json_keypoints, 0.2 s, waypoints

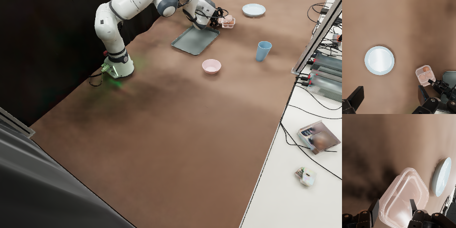R 354 261 47, 41 65 -64, 13 65 75, 52. L 551 480 466, -4 -2 -100, -7 -100 2, 88. Camera 853 -1124 863, -36 44 -82, 83 55 -8
{"right": {"points": [304.7, 182.8, 124.2, 348.8, 237.7, 20.6, 358.5, 284.4, 74.4]}, "left": {"points": [555.4, 482.0, 585.4, 546.8, 426.1, 466.7, 554.2, 533.3, 464.4]}}

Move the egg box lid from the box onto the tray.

{"right": {"points": [297.9, 171.0, 131.4, 344.9, 235.8, 38.2, 350.8, 268.6, 78.8]}}
